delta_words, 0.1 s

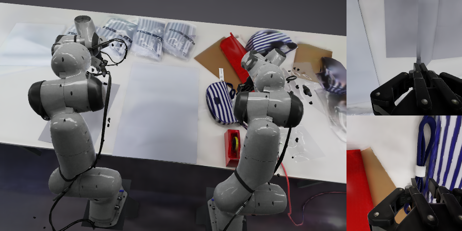R 443 1050 707, -30 95 -8, -92 -31 -25, 32. L -417 945 800, -10 100 2, -98 -10 20, 8. Camera 1126, 2 88 47, 100 -2 0

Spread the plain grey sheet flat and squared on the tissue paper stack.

R right 0 tipaway 0 L left 78 up 10 away 20 cw 2 tipleft 1 close 8
